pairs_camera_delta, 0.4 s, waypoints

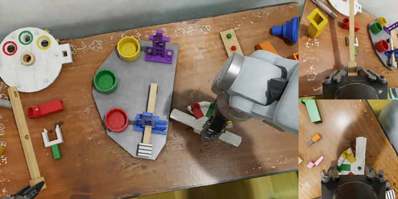R 139 44 821, -9 21 97, -44 87 -23, 75. L -251 192 803, 45 -39 81, 80 -23 -55, 22. Camera 864, -2 -23 -97

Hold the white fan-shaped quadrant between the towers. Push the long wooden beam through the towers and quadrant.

R: position x=-29 y=-33 z=+1 rotation rx=+5.8 ry=+7.7 rz=+24.2 grip=-40 | L: position x=+112 y=+78 z=-40 rotation rx=-3.0 ry=+23.9 rz=+4.4 grip=-22
